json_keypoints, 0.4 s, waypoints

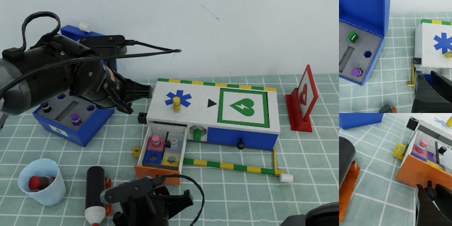R 278 73 41, 89 -1 -46, 15 -94 30, 18. L 403 131 159, 53 -13 -84, -13 -99 7, 15. Camera 10 22 557, 66 3 -75, 0 -100 -4
{"right": {"points": [172.2, 74.2, 96.9, 275.6, 91.1, 35.4, 281.3, 55.4, 46.9]}, "left": {"points": [339.2, 146.1, 259.2, 400.5, 113.3, 159.8, 405.1, 148.1, 157.4]}}

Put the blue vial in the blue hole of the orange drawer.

{"right": {"points": [172.4, 74.0, 97.0, 277.2, 82.5, 38.2, 280.2, 63.7, 44.3]}, "left": {"points": [297.6, 110.5, 239.8, 355.4, 82.7, 137.9, 358.9, 102.4, 136.5]}}
